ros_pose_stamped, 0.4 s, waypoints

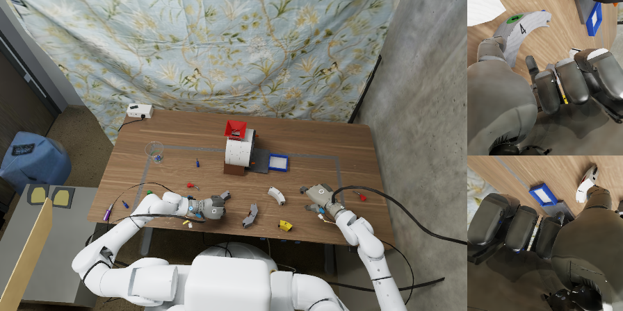R 410 -292 194, 25 7 -97, -93 -26 -26, 49, tips -42 -144 235, -37 -204 236, -9 -152 134, 12 -153 130, 32 -157 124. L 401 102 75, 65 -4 -76, 3 -100 7, 36, tips -55 146 228, -55 192 229, -23 155 128, -2 156 126, 18 164 119. Camera -106 5 1329, 54 2 -84, 6 -100 1
right_pose: {position: {x: 0.4104, y: -0.2921, z: 0.1938}, orientation: {x: -0.790, y: 0.599, z: -0.077, w: 0.105}}
right_gripper: {position: 0.0486}
right_thumb: {thumb_x: -0.0417, thumb_y: -0.1436, thumb_z: 0.2355}
right_index: {index_x: -0.0375, index_y: -0.2039, index_z: 0.2362}
right_middle: {middle_x: -0.0094, middle_y: -0.1517, middle_z: 0.1339}
right_ring: {ring_x: 0.0119, ring_y: -0.1533, ring_z: 0.1296}
right_little: {little_x: 0.0319, little_y: -0.1566, little_z: 0.1237}
left_pose: {position: {x: 0.4005, y: 0.1017, z: 0.0750}, orientation: {x: 0.937, y: 0.024, z: 0.347, w: 0.028}}
left_gripper: {position: 0.0361}
left_thumb: {thumb_x: -0.0550, thumb_y: 0.1457, thumb_z: 0.2279}
left_index: {index_x: -0.0547, index_y: 0.1924, index_z: 0.2292}
left_middle: {middle_x: -0.0230, middle_y: 0.1553, middle_z: 0.1275}
left_ring: {ring_x: -0.0020, ring_y: 0.1562, ring_z: 0.1259}
left_little: {little_x: 0.0184, little_y: 0.1642, little_z: 0.1195}

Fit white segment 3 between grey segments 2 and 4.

right_pose: {position: {x: 0.4105, y: -0.2922, z: 0.1940}, orientation: {x: -0.790, y: 0.599, z: -0.077, w: 0.104}}
right_gripper: {position: 0.0511}
right_thumb: {thumb_x: -0.0417, thumb_y: -0.1437, thumb_z: 0.2355}
right_index: {index_x: -0.0373, index_y: -0.2034, index_z: 0.2361}
left_pose: {position: {x: 0.3958, y: 0.1316, z: 0.0753}, orientation: {x: 0.941, y: 0.221, z: 0.245, w: 0.072}}
left_gripper: {position: 0.0398}
left_thumb: {thumb_x: -0.0546, thumb_y: 0.1465, thumb_z: 0.2278}
left_index: {index_x: -0.0547, index_y: 0.1923, index_z: 0.2291}
